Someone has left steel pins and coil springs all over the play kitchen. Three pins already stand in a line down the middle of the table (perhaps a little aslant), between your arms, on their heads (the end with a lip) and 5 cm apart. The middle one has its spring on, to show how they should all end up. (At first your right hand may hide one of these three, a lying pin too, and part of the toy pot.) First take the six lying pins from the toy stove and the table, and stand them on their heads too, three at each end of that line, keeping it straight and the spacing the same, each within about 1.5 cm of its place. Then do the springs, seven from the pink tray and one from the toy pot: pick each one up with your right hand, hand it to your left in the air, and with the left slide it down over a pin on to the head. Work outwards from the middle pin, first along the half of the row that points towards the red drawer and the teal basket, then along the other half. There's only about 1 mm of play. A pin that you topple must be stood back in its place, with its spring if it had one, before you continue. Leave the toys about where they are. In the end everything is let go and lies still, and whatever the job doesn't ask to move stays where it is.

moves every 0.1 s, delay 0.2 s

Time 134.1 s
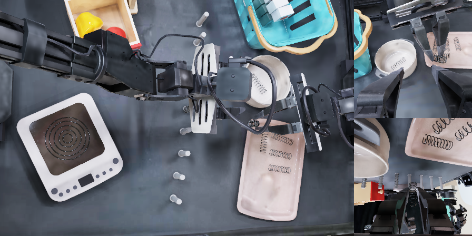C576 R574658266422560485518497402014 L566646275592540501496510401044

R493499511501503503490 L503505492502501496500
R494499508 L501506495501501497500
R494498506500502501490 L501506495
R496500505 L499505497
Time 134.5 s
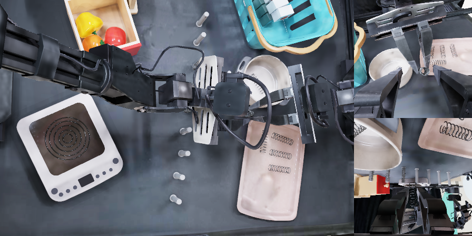C576 R571656269418556487515500401014 L568646271594534499495513401044

R496499504 L499503498
R495497503 L499502499
R494495503 L498503498
R494495503 L498501498
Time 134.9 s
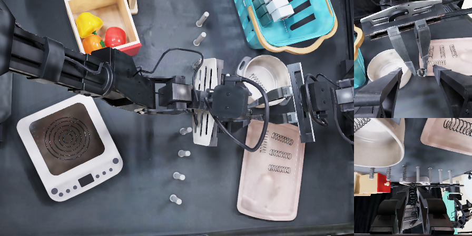C576 R570655270418556487515500401014 L568647271594533499495513401044

R495497503 L499502499
R497499503 L498502499
R499501503
R498501503
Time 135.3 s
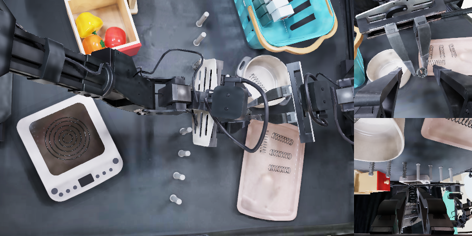C576 R568653270418556487515500401014 L568647270594533499494513401044

R498501503
R498501503
R499502503
R500502502
R500502501
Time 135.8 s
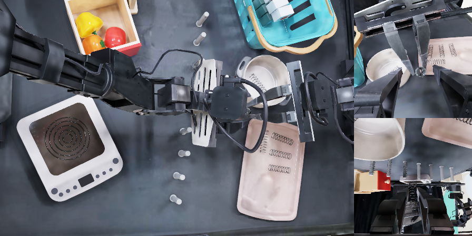C576 R568653270418555488515500401014 L568648270594534499494513401044

R500502500
hold
hold
hold
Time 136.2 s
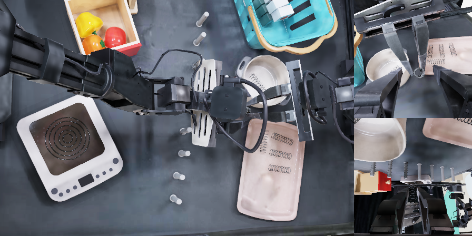C576 R568653270418556488514500401014 L567648270594534499494513401044

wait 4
L500500500501500500460
L501499500500500500460
L500500500500500500470
L501499501500500500488
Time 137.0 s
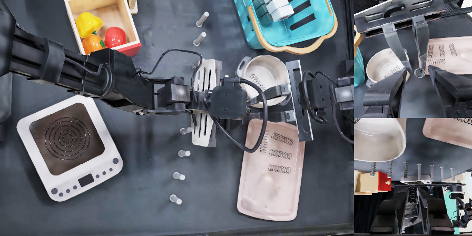C576 R568653271418556488514500401014 L567648270594534499494513401014

L501500501500500500488
L501500501500500500488
R501500499500500501514
R501500499500500501511
R500500500500500501508
R501502500
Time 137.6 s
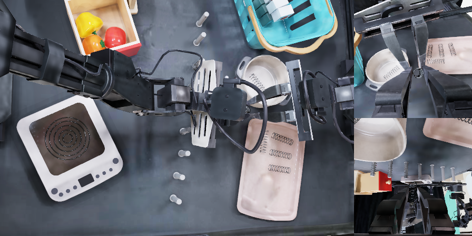C576 R567653271417555489513499401024 L567648270594534499494513401013

R502503500
R502502499
R507499499497502497500 L496500504499499504490
R512497499494504494500 L491499507498499508490
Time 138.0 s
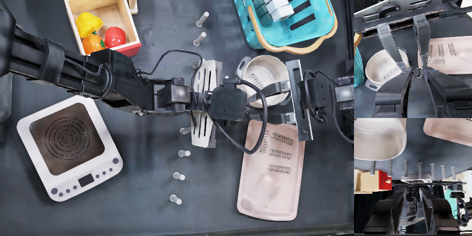C576 R567653271417555488514500401024 L567648270594534499494513401013

R519495493490505491500 L488496519497497512490
R524496487489505488500 L487494531496494515490
R526500480491502487500 L489494541497492515490
R527504477492500486500 L492491543497491513490
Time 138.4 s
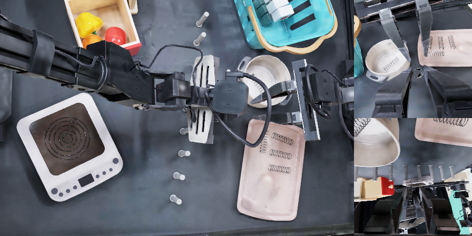C576 R573652269423562488506488401024 L563649274588547499495508400013

R521503478493499488500 L495491537498492510490
R521504478493500487500 L496492536498492510490
R521504475493501486500 L497491538498492510490
R518501475494500488500 L497490537497492509490
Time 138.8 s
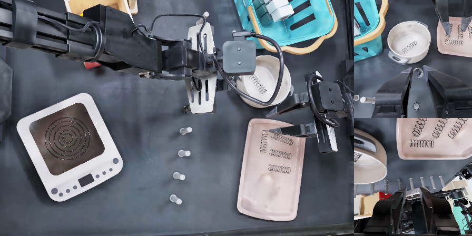C576 R583655263435574483502480402024 L560648288579561506506503400013

R519502474497498487500 L496490539496490509490
R520503473498498486500 L496491540497489509490
R518502475498498487500 L497491536498491508490
R518504476500498487505 L497496532499493507490
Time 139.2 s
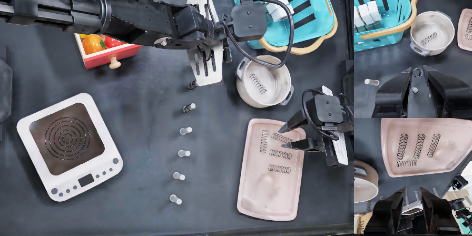C576 R591658254449584479497475403024 L557647301570571512517500401013

R517505478501499487505 L498500527499494506490
R515504478501498488500 L498503522498494506490
R509501485501498493500 L500501516499496504490
R507503488502500493500 L501503509500498502490
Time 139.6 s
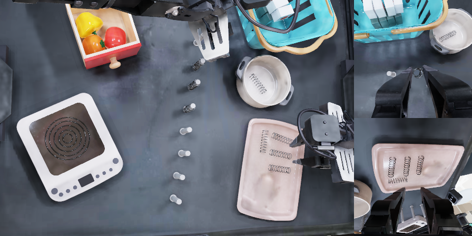C576 R599660247464591480495476403028 L555646311562577516525499403013

R505504489502501492500 L501505506500499502490
R505504490503500492500 L501505505
R504503491502500493500 L501504506499499501490
R504502492502500495500 L502502506
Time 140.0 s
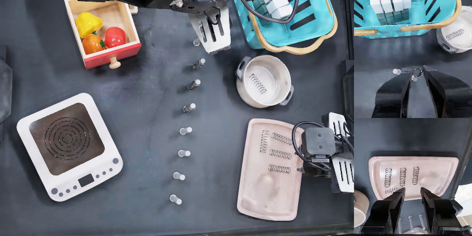C576 R602663244473595483492480402028 L555648313560578516527500404013

R501502494502501495500 L502501504
R500504495502502495500 L502500502
R499504495502502494500 L502500502
R499503496502501496500 L502500502
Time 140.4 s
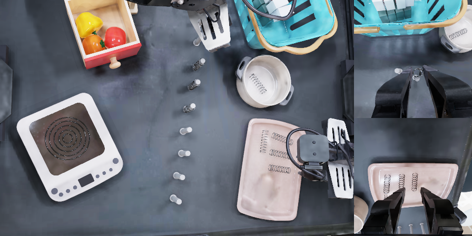C576 R603665243480597486489484402028 L555649314559579516528499404013

R499500497 L502499502
R498498497 L502499501
R498497498 L501499501
R497496497
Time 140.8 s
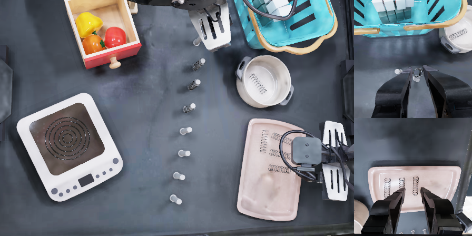C576 R604666242484598488487486402028 L555649314560579516528499404013

R497497497
R498497498
R499498499
hold
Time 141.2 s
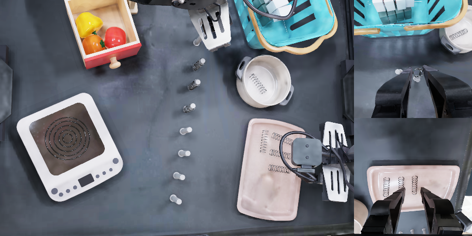C576 R603666242484598488487486402028 L555649314559579516527499404013

hold
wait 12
R497506498503501495500 L498500498
R494511496506501489500 L494503496
R494516496509501486500 L491504496
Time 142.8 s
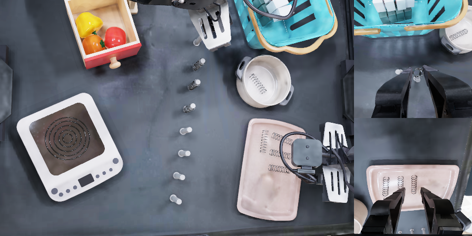C576 R603666241485598489487487402028 L555649315560579516528499404013

R496516497509501486500 L488506493
R499511498506501490500 L490504494
R500509500503500495500 L492503494
R500509500 L494504494
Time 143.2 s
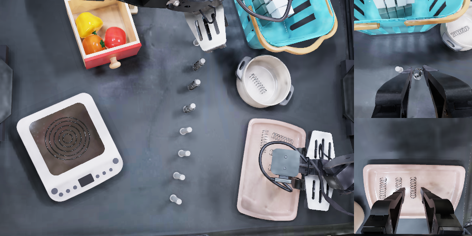C576 R601670240500600499485499401028 L553651314560579517528499404013

R500509500 L495504494
R500509501 L495505495
R501509501 L496507494
R502508501 L496506494
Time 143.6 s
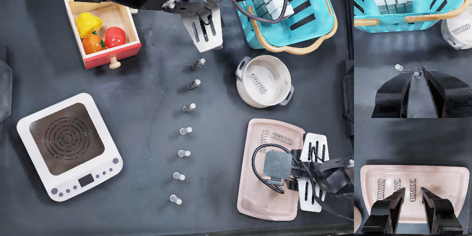C576 R601673240501600499485500401028 L553652314560578517528500404013

R503507502 L496507495
R504507503 L496507495
R504506503 L496507495
R505505503 L496507495
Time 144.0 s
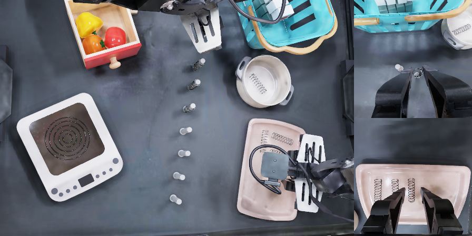C576 R600674239500600499485499401028 L553652314561578517528500404013

R505504504 L495507495
R505504503 L495506495
R505504503 L497505495
R505504504 L498504496
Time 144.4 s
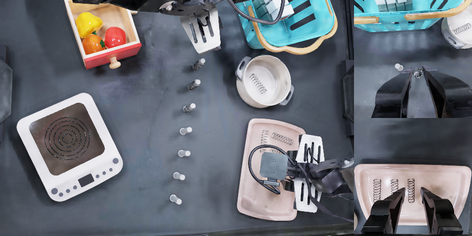C576 R600675239500600499485499401028 L552653314560578517528500404013

R504503502 L499502498
R502502502
hold
hold
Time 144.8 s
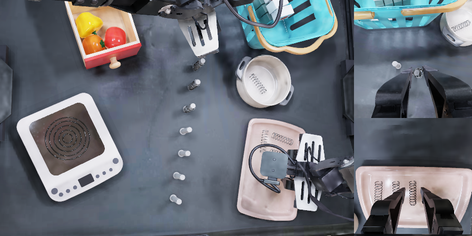C576 R601676240501600500485500401028 L552654313560579516528499404013

hold
hold
R500500501500501500471
R500500500500501500471 L500501499
R500499500500500500485
